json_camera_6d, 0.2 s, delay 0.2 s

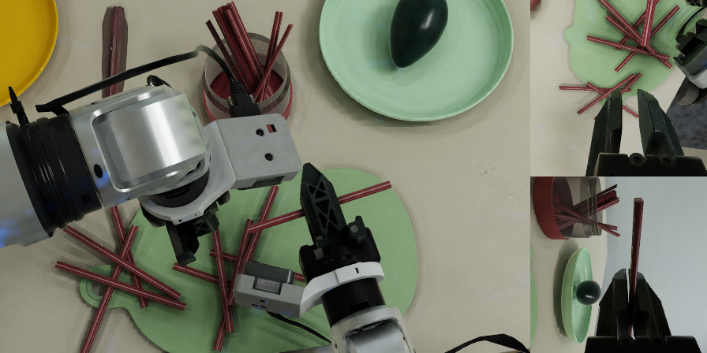R 39 0 778, -29 -89 35, -3 -36 -93, 2. L -52 34 731, 11 34 93, 32 88 -36, 14. Camera 833, -2 -36 -93
{"right": {"position": [0.039, 0.000, 0.778], "rotation": [-0.957, 0.277, -0.080, -0.026, -0.358, -0.933], "gripper": 0.002}, "left": {"position": [-0.052, 0.034, 0.731], "rotation": [0.940, -0.341, 0.013, 0.323, 0.876, -0.359], "gripper": 0.014}}

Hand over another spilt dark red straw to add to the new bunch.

{"right": {"position": [0.039, 0.001, 0.778], "rotation": [-0.957, 0.277, -0.080, -0.026, -0.357, -0.934], "gripper": 0.000}, "left": {"position": [-0.149, 0.054, 0.771], "rotation": [0.962, 0.016, -0.273, -0.121, 0.919, -0.375], "gripper": 0.014}}
